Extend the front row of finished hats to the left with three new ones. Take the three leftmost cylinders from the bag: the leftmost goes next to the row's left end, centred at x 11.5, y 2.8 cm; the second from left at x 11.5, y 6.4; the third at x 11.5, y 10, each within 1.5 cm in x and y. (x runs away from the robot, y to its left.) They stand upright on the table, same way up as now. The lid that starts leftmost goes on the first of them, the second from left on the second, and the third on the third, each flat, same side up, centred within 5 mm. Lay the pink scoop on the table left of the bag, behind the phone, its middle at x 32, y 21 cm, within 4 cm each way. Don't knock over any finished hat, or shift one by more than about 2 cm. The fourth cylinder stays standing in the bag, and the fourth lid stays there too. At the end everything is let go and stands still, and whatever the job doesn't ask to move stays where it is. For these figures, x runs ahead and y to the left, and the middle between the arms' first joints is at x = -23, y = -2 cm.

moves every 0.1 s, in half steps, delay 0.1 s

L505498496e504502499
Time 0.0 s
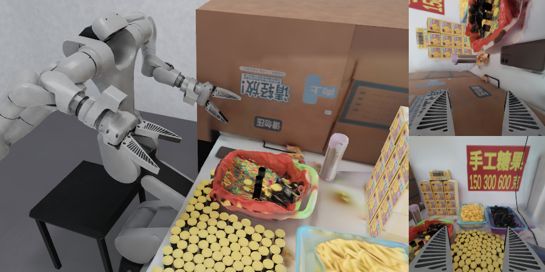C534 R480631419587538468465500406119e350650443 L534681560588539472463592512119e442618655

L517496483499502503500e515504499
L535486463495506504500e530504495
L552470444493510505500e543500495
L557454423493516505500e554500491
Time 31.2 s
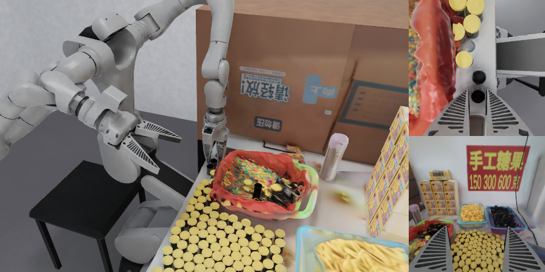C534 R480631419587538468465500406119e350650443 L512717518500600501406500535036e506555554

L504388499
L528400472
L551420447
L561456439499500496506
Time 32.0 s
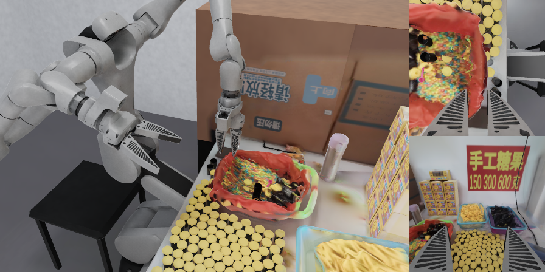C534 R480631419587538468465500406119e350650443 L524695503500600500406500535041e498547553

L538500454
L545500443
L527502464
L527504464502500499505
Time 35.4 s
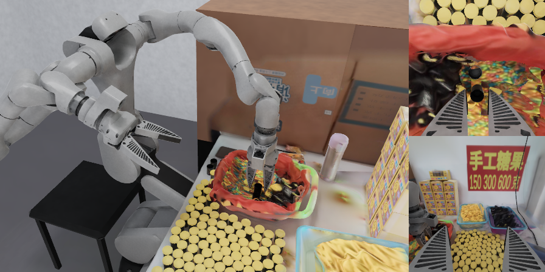C534 R480631419587538468465500406119e350650443 L550711473500600501406500534044e501584527

L500504500500500500491
L499504503500500500491
L501502502500500500491
L502500499500500500491
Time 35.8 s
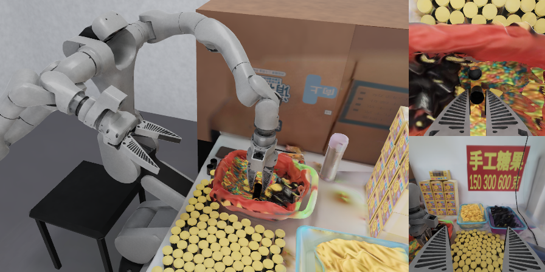C534 R480631419587538468465500406119e350650443 L549712473500600501406500535031e502585528

L502500499500500500491
L498502501500500500491
L498502501500500500495
L500500500500500500495
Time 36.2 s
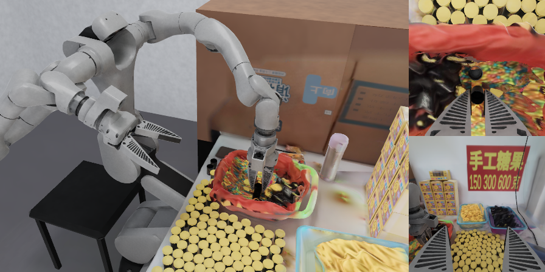C534 R480631419587538468465500406119e350650443 L550712472500600500406500535027e502585528

L500480500500500500495
L500462500500500500506
L496434508
L490418514
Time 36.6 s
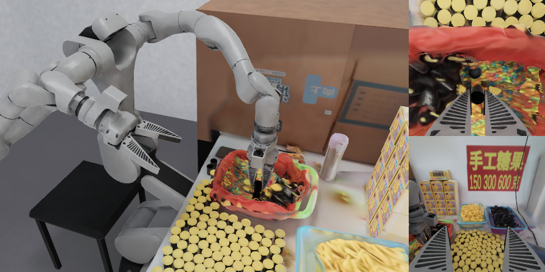C534 R480631419587538468465500406119e350650443 L549708473500600501406500535027e502581529

L481422535
L472436551
L482458543
L495474521
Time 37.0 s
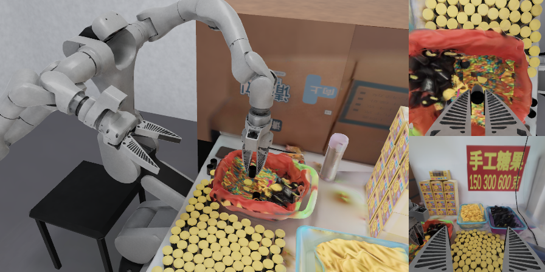C534 R480631419587538468465500406119e350650443 L544696480500600501406499535027e503567537

L497486510
L495488508
L495488508
L496490506
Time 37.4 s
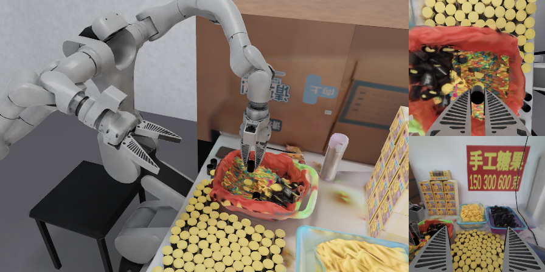C534 R480631419587538468465500406119e350650443 L543694483500600501406500535027e503563541

L497492503
L500494500
L501496497
L501496497
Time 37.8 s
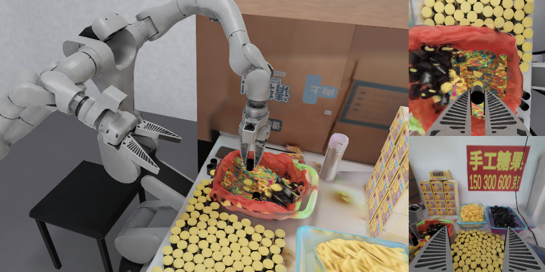C534 R480631419587538468465500406119e350650443 L543693484500600501406500535027e503562542

L499496498
L499496498
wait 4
L500500504e500496504
L494500517501504497500e495484510
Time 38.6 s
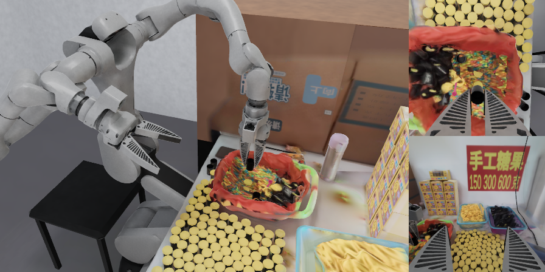C534 R480631419587538468465500406119e350650443 L542693483500600501406500535027e503561542

L488500536502508495500e490468519
L479500557503512497500e484454527
L470500573501510497500e478444534
L459498586501508497500e470436541
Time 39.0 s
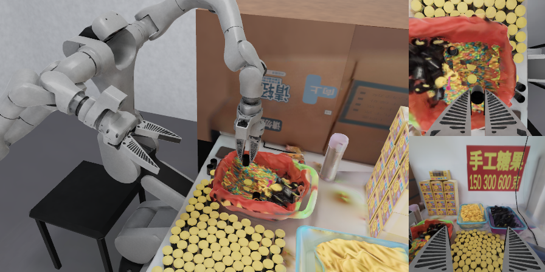C534 R480631419587538468465500406119e350650443 L539694493502600502408501539027e501555546

L448496596e465434545
L437496600498500501500e462434548
L431496596497496503500e460440547
L431494585497494503500e461448544
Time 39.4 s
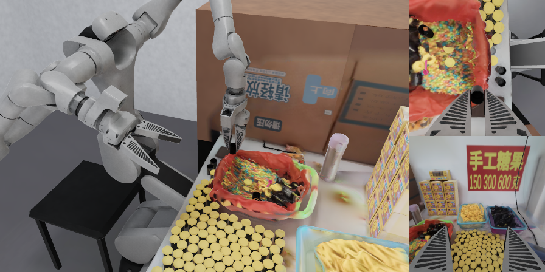C534 R480631419587538468465500406119e350650443 L528694513502600503408501540027e495543554

L437494571496492501500e463456539
L447494554496492501500e471466532
L467496532496494501500e481480522
L486498509e491492510
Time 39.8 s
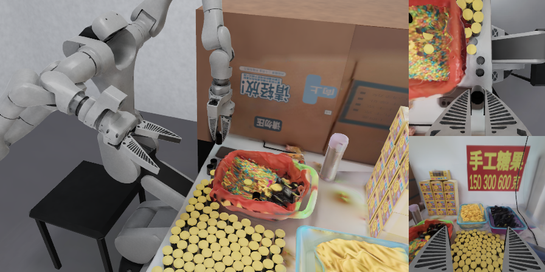C534 R480631419587538468465500406119e350650443 L516694526501600501406500535027e489536561

hold
hold
hold
hold
hold
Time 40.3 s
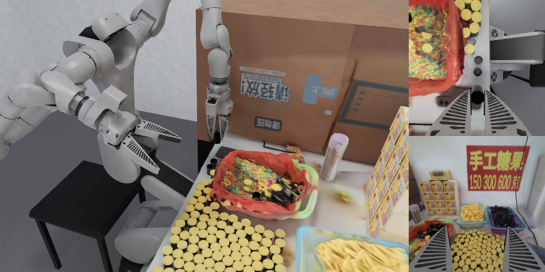C534 R480631419587538468465500406119e350650443 L515694527500600500406500534027e489535562

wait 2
L500524500
L500550500
L495570504
L494574502
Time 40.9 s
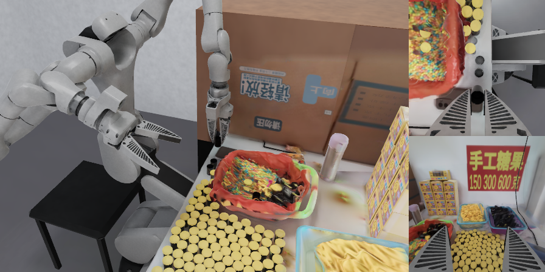C534 R480631419587538468465500406119e350650443 L516699526501600500406501534027e492538560

L494568502
L494550502
L496540501
L498536501
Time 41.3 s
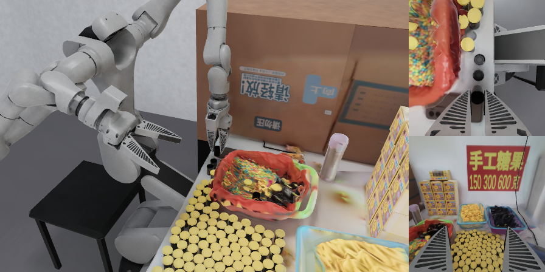C534 R480631419587538468465500406119e350650443 L515710527501600500406501534027e498546556

L498532501
L498526501e522524501
L500522500e520522503
L500518500
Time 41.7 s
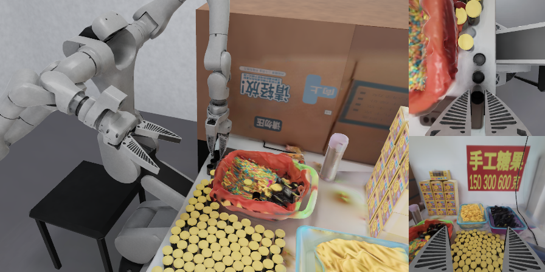C534 R480631419587538468465500406119e350650443 L515716527500600500406500534027e501550554

L502516499
L502516499
L500516500
L500514500
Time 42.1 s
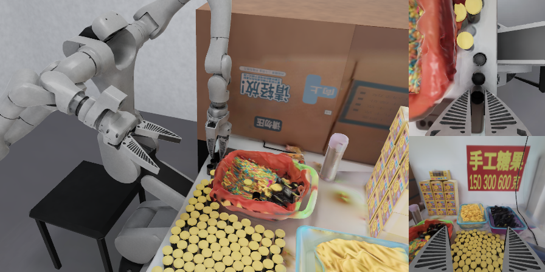C534 R480631419587538468465500406119e350650443 L515719527500600500406500534027e503552554

L500508500500502500514
L502504499500502500509
L502504499500502500505
hold
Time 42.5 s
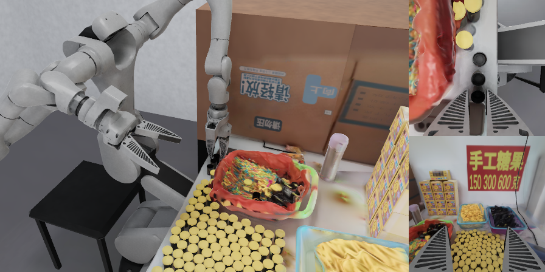C534 R480631419587538468465500406119e350650443 L515720527500600500406500534037e504553554

hold
hold
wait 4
L498472501
L500444500
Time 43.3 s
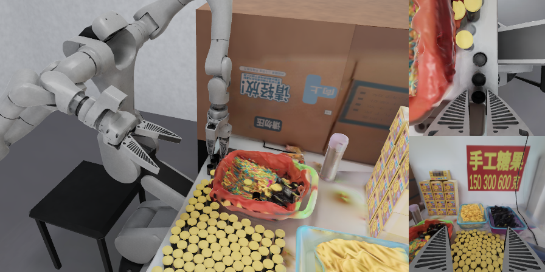C534 R480631419587538468465500406119e350650443 L515720527500600500406500535037e503552554

L504408499
L506388498
L531400476499498498506
L557420451499498498506
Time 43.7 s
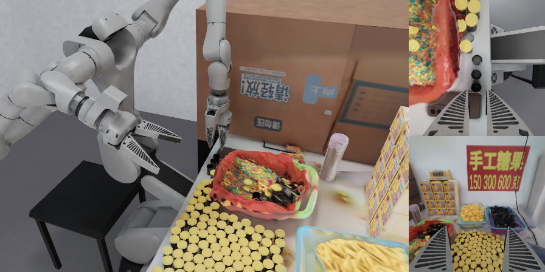C534 R480631419587538468465500406119e350650443 L515703526499600500406499535037e496542558

L568456443499500496507
L565484446
L557500451
L534502470
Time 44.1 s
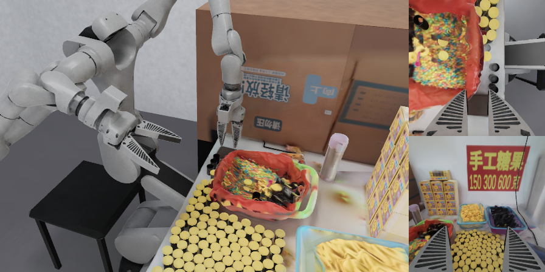C534 R480631419587538468465500406119e350650443 L527695516500600499406500535044e494541556

L533506468
L542510459
L551512449
L529510470
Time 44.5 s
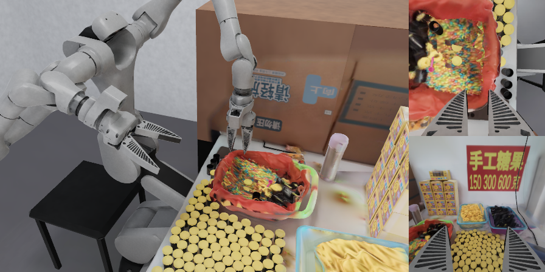C534 R480631419587538468465500406119e350650443 L536696508500600500406501535044e496547550

L524522474502500499505
L526532473502500499505
L526536473
L520530480
